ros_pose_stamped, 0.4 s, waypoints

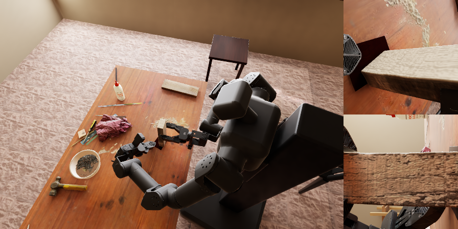R 385 50 149, 96 27 1, -27 96 1, 63. L 420 100 18, -27 -74 -61, -94 35 -1, 0. Camera 49 486 1167, 28 -47 -84, -86 -51 -1
right_pose: {position: {x: 0.3847, y: 0.0505, z: 0.1487}, orientation: {x: -0.090, y: 0.699, z: 0.100, w: 0.702}}
right_gripper: {position: 0.0625}
left_pose: {position: {x: 0.4203, y: 0.1005, z: 0.0183}, orientation: {x: 0.510, y: -0.740, z: 0.255, w: 0.358}}
left_gripper: {position: 0.0000}

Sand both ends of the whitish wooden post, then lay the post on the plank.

right_pose: {position: {x: 0.3846, y: 0.0398, z: 0.1458}, orientation: {x: -0.094, y: 0.702, z: 0.091, w: 0.701}}
right_gripper: {position: 0.0216}
left_pose: {position: {x: 0.4178, y: 0.1025, z: 0.0124}, orientation: {x: 0.514, y: -0.739, z: 0.248, w: 0.357}}
